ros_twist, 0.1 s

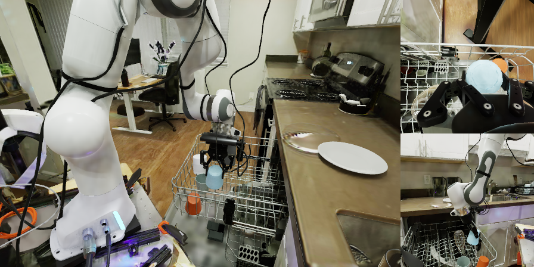R 397 -14 -113, -33 -24 -91, -63 78 2, 66. Camera -24 -490 410, 52 72 -46, 81 -59 0

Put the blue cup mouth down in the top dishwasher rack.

twist: {linear: {x: -0.001, y: 0.000, z: -0.135}, angular: {x: -0.03, y: 0.08, z: 0.04}}
gripper: {position: 0.026}
